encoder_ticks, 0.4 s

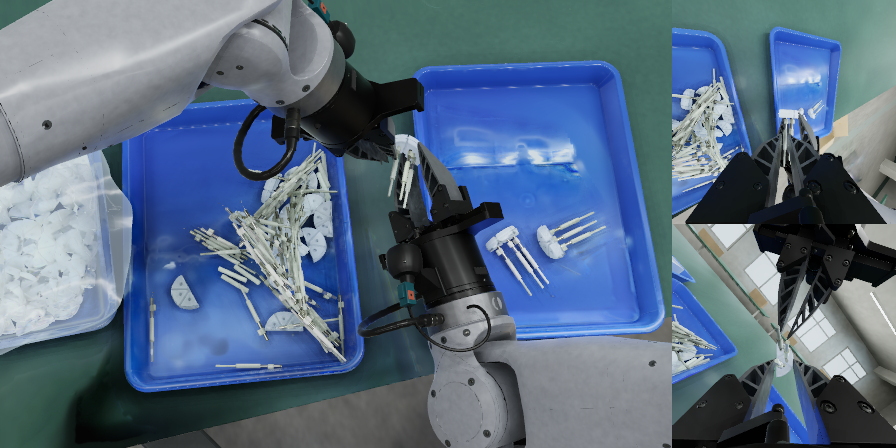R joints -45 -59 -26 -81 24 0 -79, 458 -79 139, 98 20 9, 6 -64 76, 19. L joints 9 -69 14 -71 -163 41 38, 443 -50 167, -7 -46 -89, -5 -88 46, 8. Camera 105 15 887, 36 -2 -93, -5 -100 0
1533,1381,1752,1131,2324,2044,1148,19,2154,1268,2205,1239,199,2520,2483,8

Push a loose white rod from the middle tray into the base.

1505,1395,1798,1129,2295,2053,1172,0,2115,1343,2172,1201,164,2568,2534,7
